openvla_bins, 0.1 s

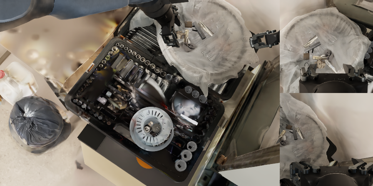R 356 -156 799, 11 -17 98, 96 -23 -15, 103. L 118 -176 904, 40 24 88, -6 97 -23, 70. Camera 870, 15 -33 -93

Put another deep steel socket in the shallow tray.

128 128 128 128 128 128 255 131 125 131 126 129 130 175
